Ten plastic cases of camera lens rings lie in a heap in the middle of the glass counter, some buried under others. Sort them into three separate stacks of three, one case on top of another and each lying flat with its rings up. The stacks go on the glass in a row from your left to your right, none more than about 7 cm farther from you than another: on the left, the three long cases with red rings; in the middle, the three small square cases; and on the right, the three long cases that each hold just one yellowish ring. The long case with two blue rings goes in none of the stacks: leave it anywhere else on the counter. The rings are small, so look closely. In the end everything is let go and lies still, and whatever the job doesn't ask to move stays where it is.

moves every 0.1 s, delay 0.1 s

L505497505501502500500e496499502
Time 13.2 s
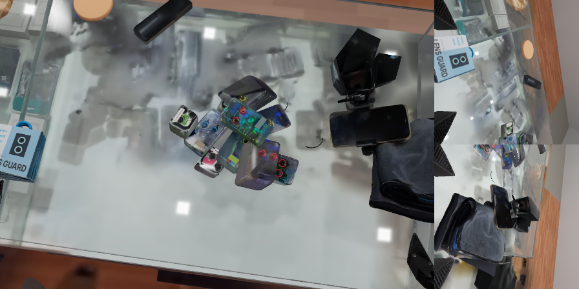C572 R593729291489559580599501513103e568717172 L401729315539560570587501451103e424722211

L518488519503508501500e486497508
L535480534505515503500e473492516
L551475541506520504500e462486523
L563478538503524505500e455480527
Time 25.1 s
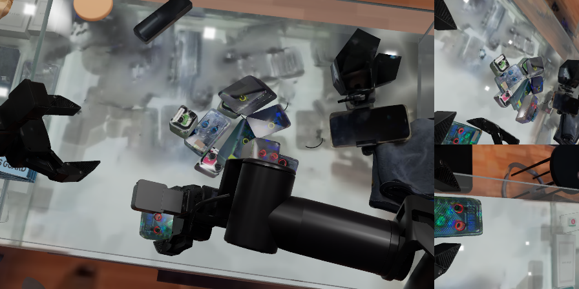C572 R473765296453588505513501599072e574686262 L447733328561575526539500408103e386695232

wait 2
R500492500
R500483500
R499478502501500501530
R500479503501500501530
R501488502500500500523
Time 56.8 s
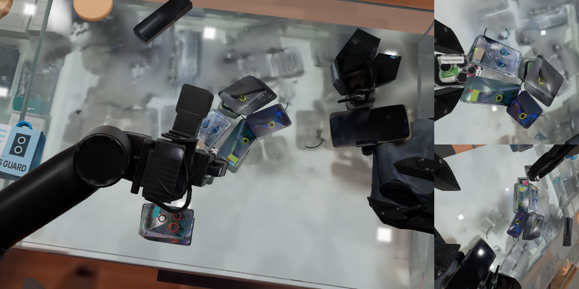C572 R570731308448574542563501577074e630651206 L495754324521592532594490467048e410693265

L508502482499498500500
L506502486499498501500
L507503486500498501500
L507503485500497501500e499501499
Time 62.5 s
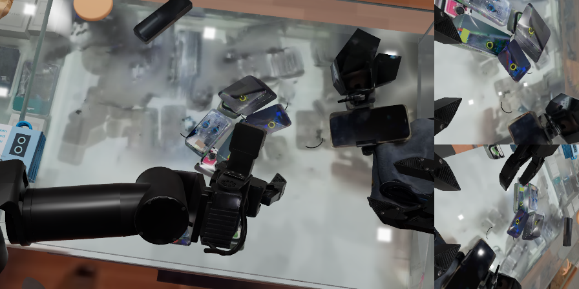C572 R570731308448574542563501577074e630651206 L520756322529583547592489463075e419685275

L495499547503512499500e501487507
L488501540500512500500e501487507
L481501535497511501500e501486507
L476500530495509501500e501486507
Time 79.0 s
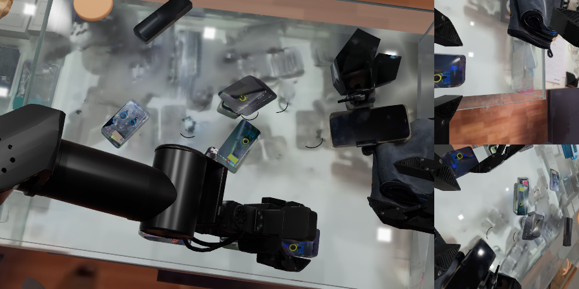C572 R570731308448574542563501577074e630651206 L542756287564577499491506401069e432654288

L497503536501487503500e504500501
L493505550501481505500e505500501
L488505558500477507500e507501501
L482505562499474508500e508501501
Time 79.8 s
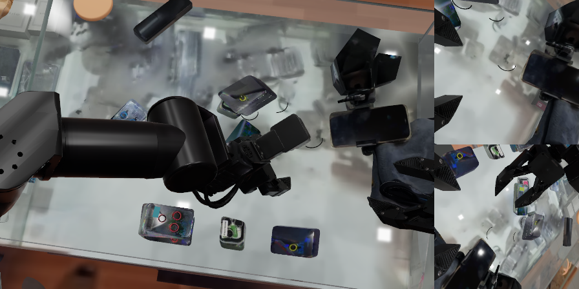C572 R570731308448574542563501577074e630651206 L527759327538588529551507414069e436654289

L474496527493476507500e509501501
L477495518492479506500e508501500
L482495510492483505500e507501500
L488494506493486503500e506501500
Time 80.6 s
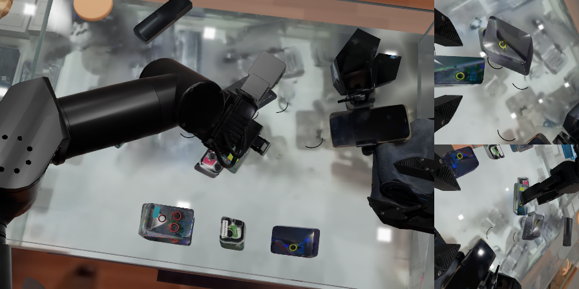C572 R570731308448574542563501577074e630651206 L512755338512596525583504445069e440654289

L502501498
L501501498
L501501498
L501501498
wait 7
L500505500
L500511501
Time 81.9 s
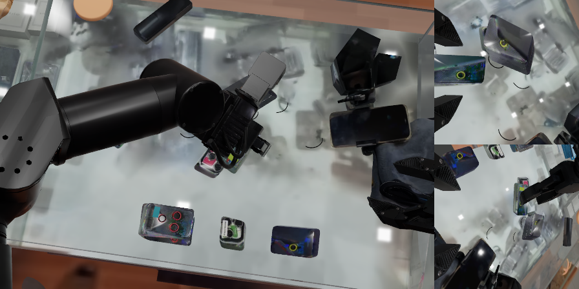C572 R570731308448574542563501577074e630651206 L513756338512596524583503445069e440655289

L500515501501501500500
L499516500
L499515499
L499509500
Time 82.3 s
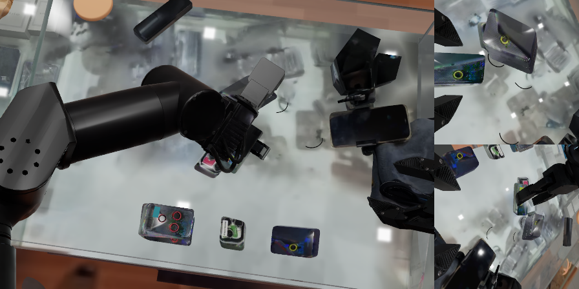C572 R570731308448574542563501577074e630651206 L513761338513596525583504444069e441657289

L499507501
L500507502
L499506501500500500494
L499503500500500500494e499506499
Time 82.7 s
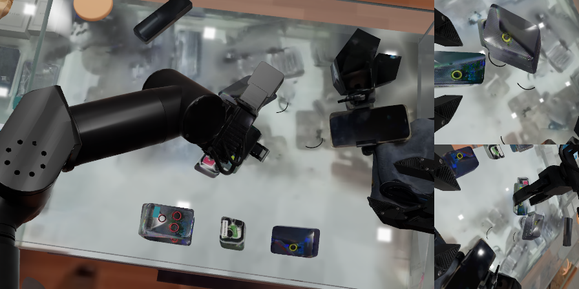C572 R570731308448574542563501577074e630651206 L513764338513596525583503444068e442659289

L499501501500500501488e499505499
L499501501500499500488
L499500502501499500488
L499500501500500500488
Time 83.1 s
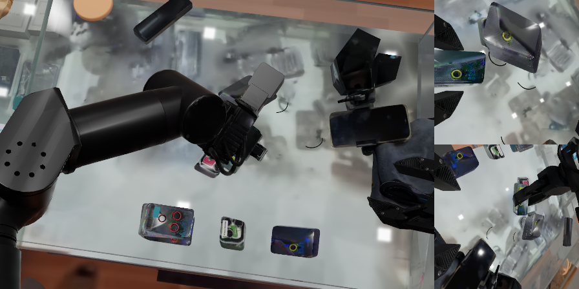C572 R570731308448574542563501577074e630651206 L513764337512596525583504444055e442661288

L499500501500500500488
L499500501500500500488
L499500501500500500494
L499500501500500501494
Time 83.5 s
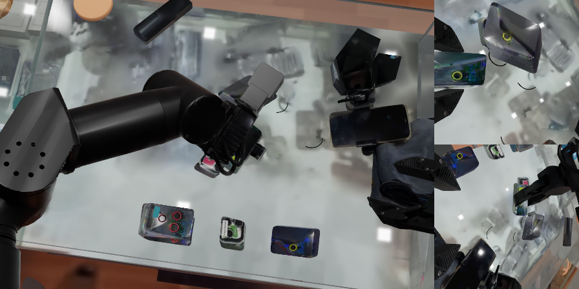C572 R570731308448574542563501577074e630651206 L513764337513596525583503444052e442660288

L499494501500500501494
L499488501500500500504
L500483502
L498482504
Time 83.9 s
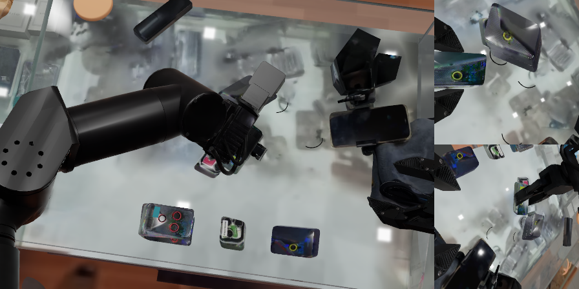C572 R570731308448574542563501577074e630651206 L513762337512596524583503444052e441659289

L499483503
L499483503
L499489503
L499495503
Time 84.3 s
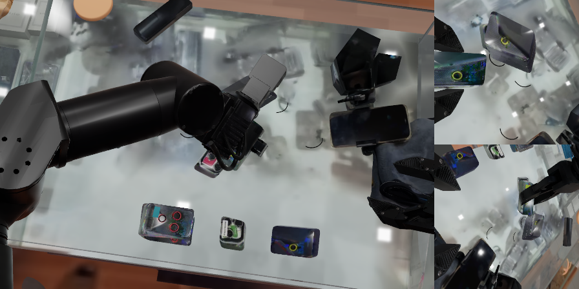C572 R570731308448574542563501577074e630651206 L513756337513596524583503444052e440656289

L498498502
L498499502
L499499502
L499498502
L499498502
L499499502
L499499502
L499499502
L499499502
L499499502
L499499501
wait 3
L502500499501502500500e500500500
L510501494502507499500e500500500
L521503486503514497500e500500500
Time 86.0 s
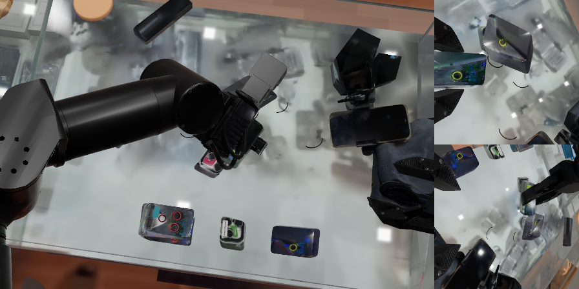C572 R570731308448574542563501577074e630651206 L513756337513596525581504442052e440656289

L530505476504521495500e500499500
L536505466503526494500e501499500
L537505456503530494500e501499500
L537503447502532494500e501499500
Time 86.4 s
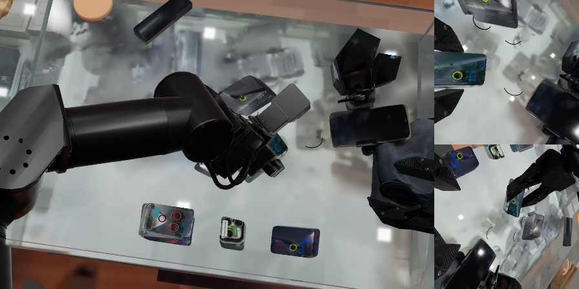C572 R570731308448574542563501577074e630651206 L526757327528593524559503419052e440656289

L533503438501534495500e502500500
L528501437501533495500e502499500
L520501438499530496500e501499500
L513500444499526497500e501500500
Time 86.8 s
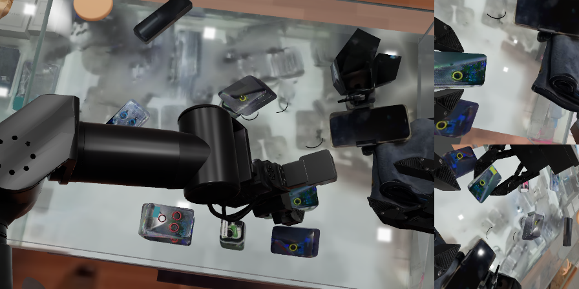C572 R570731308448574542563501577074e630651206 L538758304543590508515502401052e440656289

L507500457499520498500e501500500
L503500472499512499500e501500500
L501500489500504500500e501500500
L501500497
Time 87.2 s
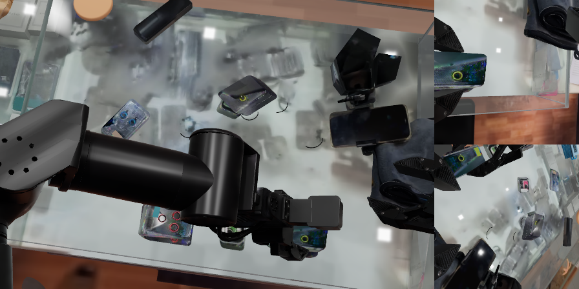C572 R570731308448574542563501577074e630651206 L541758289546589497491501400052e440655289

L501500499
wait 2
L501502499
L501504499501501501500
L500507499
L500510499501500502500
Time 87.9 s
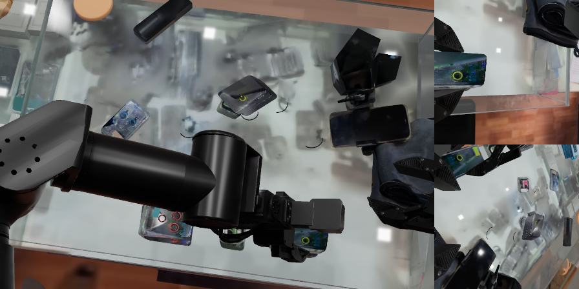C572 R570731308448574542563501577074e630651206 L541759288546589497490502400052e441656289

L500509499
L500507498e499510499
L499504499499500500515e497509499
L500502498499500499516
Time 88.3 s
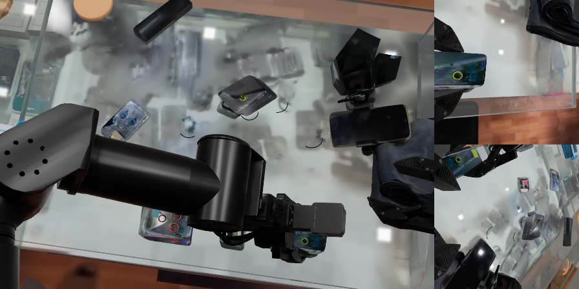C572 R570731308448574542563501577074e630651206 L541761288544590498490503401053e442658289

L500501500500500500512
L500501499499500500505
hold
hold
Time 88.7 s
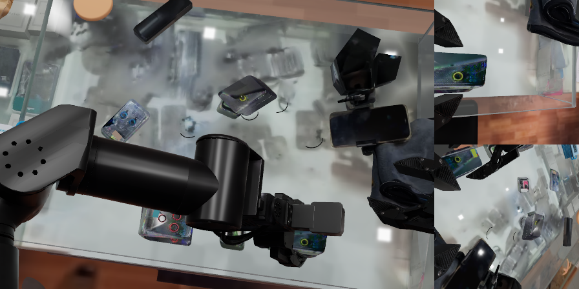C572 R570731308448574542563501577074e630651206 L541762289544590498490502401066e442658289

hold
L501495499
L500489499
L500485500
L500484502
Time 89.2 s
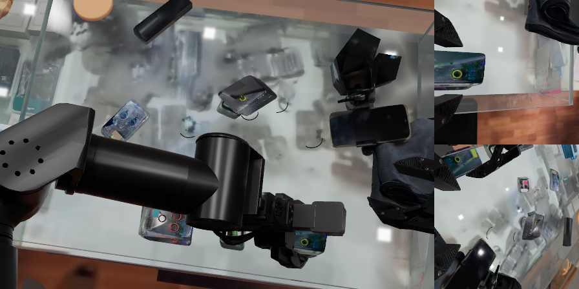C572 R570731308448574542563501577074e630651206 L541759288544590497490501400066e441657289

L500484502
L500487502
L500493502
L499498501e497504500
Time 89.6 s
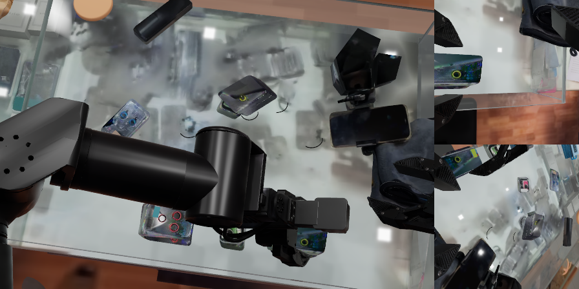C572 R570731308448574542563501577074e630651206 L541754288545589497490501400066e441654289

Le497505500
hold
hold
hold
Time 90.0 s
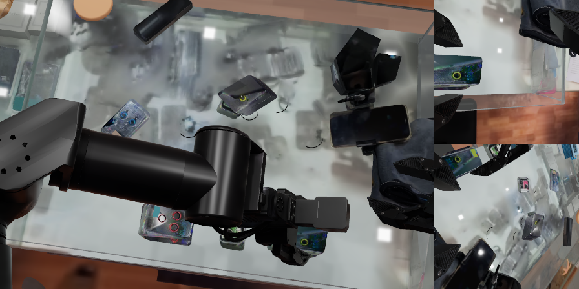C572 R570731308448574542563501577074e630651206 L541754288544590497490502400066e440655289

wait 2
L498500502500498500500e499499500
L495501507499494500500e496497500
L489503514497488500500e492494500
L482504525497482500500e488490500
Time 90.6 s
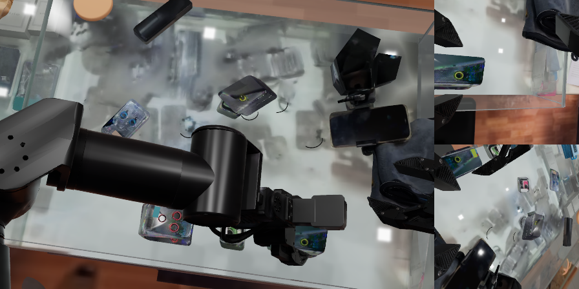C572 R570731308448574542563501577074e630651206 L540754289545589498496500400066e439655289

L475504536497476500500e484488499
L468504545498471501500e482486499
L460504553499468502500e481485498
L452503556499467503500e480485497
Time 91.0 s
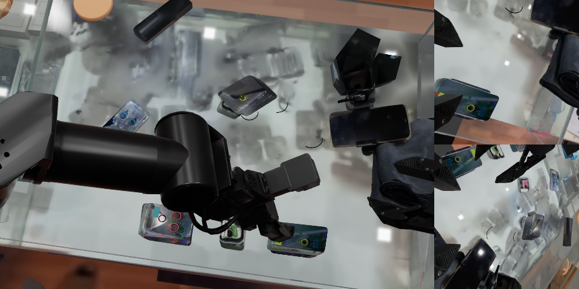C572 R570731308448574542563501577074e630651206 L529756303543590510533494406066e433651289

L446502556500466504500e481486496
L445501551500468505500e483488496
L449501542500472505500e486490496
L458500533501478504500e489492497
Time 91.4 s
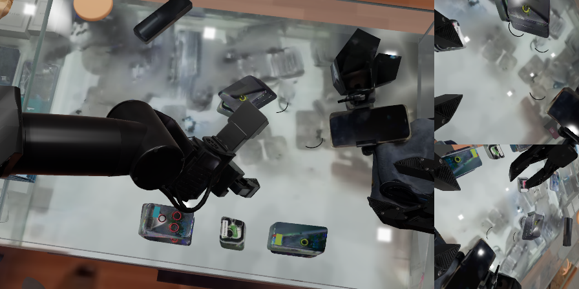C572 R570731308448574542563501577074e630651206 L509758322529592525572496431066e426646287

L473499520501487502500e493494498
L489498510501495501500e497497499
L497498505
L500499502
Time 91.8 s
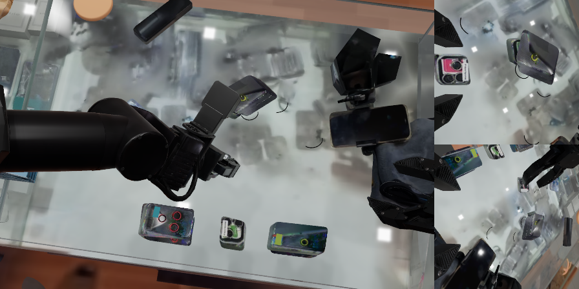C572 R570731308448574542563501577074e630651206 L499758329522593530583499444066e423644287

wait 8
L500505501
L500510500
L500515498
L500517497
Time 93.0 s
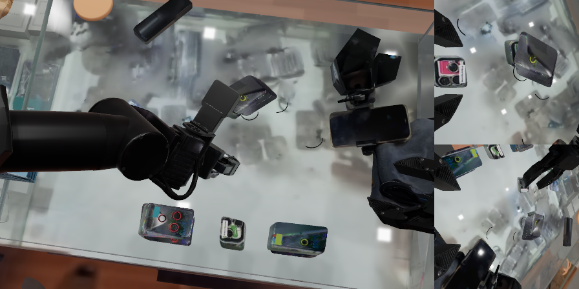C572 R570731308448574542563501577074e630651206 L499760330522593531583499444066e424645287

L500516498499500501500
L500510497
L500508497
L500509498
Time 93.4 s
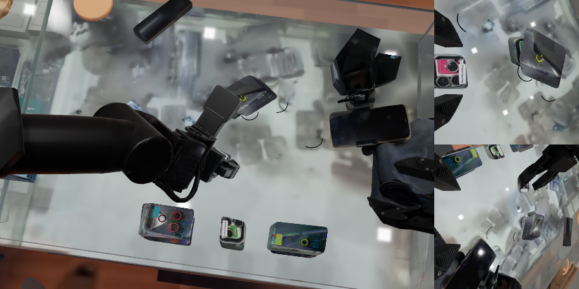C572 R570731308448574542563501577074e630651206 L499764330521593531583500444066e425648287

L499507498500500500494
L500503498500500500494
L500502498500500500488
L500502498500500500488
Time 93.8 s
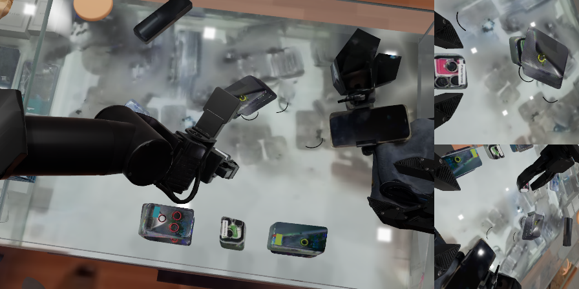C572 R570731308448574542563501577074e630651206 L500766330521593531583500445061e426649287

L500502497499501500488
L499501497499501500488
L499501498500500501488
L499501498500500501494
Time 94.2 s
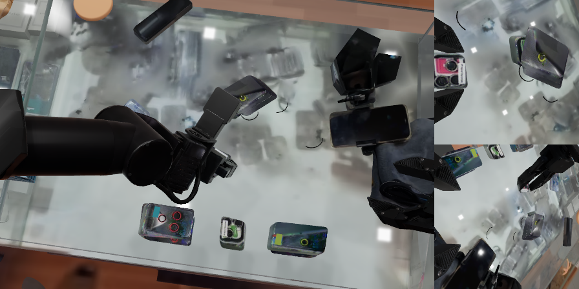C572 R570731308448574542563501577074e630651206 L500766330521593531583500445052e426649287

L500501498499501500494
L500495498499501500494
L499489498500500500504
L500485499
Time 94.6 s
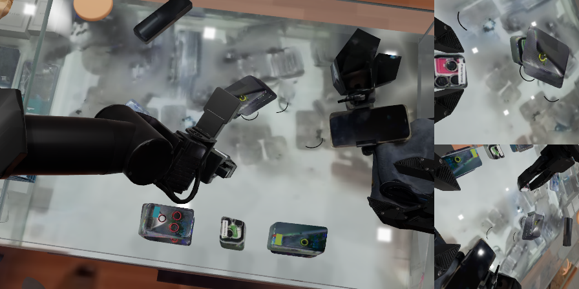C572 R570731308448574542563501577074e630651206 L499765330520593530583500444052e426648287

L500490500
L500490501
L499488499
L500484500
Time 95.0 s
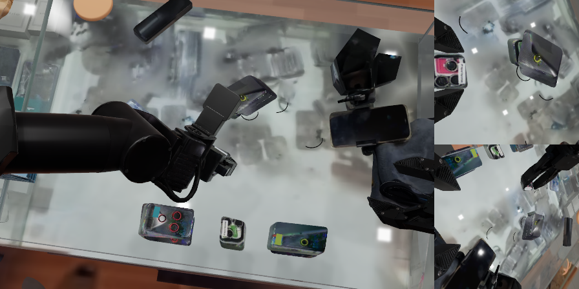C572 R570731308448574542563501577074e630651206 L499760330521593531583500445052e424646287

L500490500
L500496500
hold
hold
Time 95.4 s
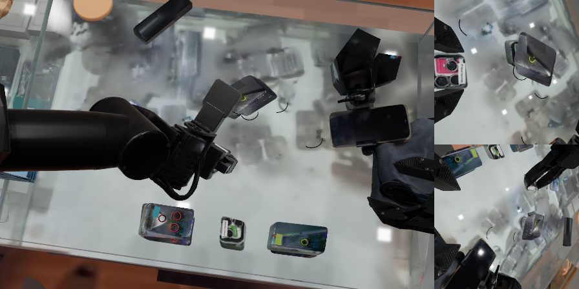C572 R570731308448574542563501577074e630651206 L500757330521593531583500445052e423644287

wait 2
L502501498e501501500
L509502494502498499500e503505501
L518505487503495498500e504512502
L523508474503493498500e506518502
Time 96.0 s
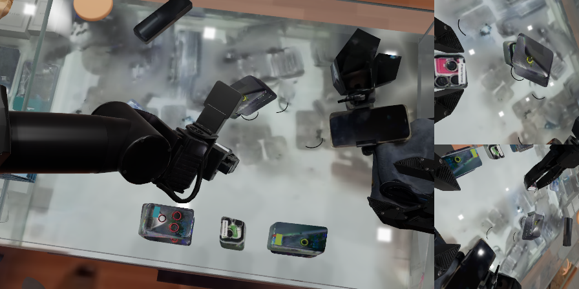C572 R570731308448574542563501577074e630651206 L501757329520592534585501447052e424645287

L524508466502490497500e507522502
L522508457500488497500e507525501
L516506452499486498500e507527500
L509505448496485499500e507527499
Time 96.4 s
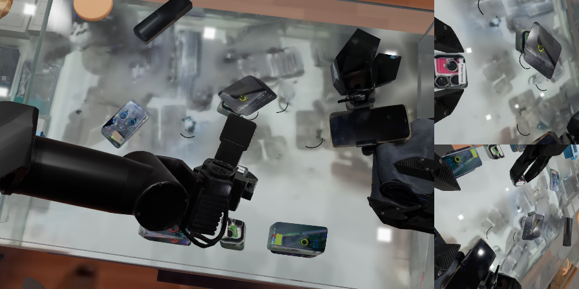C572 R570731308448574542563501577074e630651206 L508758318516589542593501463052e426653287

L503504447494485499500e506524498
L499502453494487500500e506521498
L498502460494490501500e505517498
L499501474496494500500e503511498
